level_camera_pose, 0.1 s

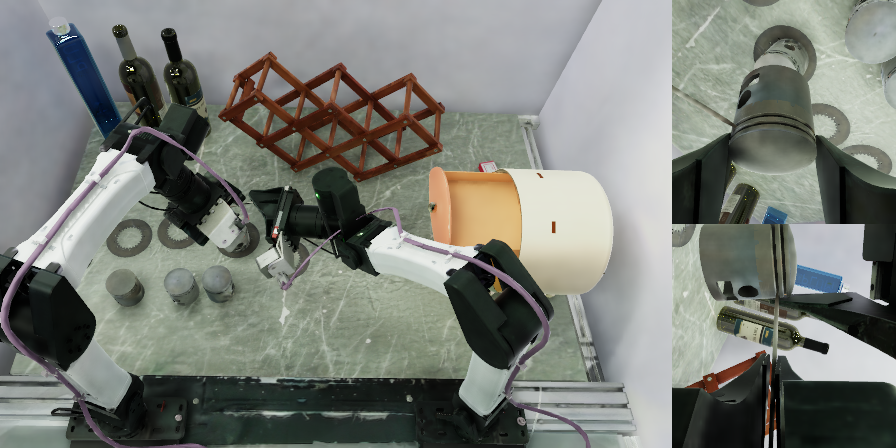R -115 736 495, -94 27 22, -29 -96 -5, 2. L -194 755 479, 36 93 8, -60 30 -74, 57. Camera 944, 4 85 52, 100 -4 0
R471684374406527522471404495002 L451689370536593508440530426057

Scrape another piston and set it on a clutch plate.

R471684374407528522470405495000 L452689370536593508451526417016
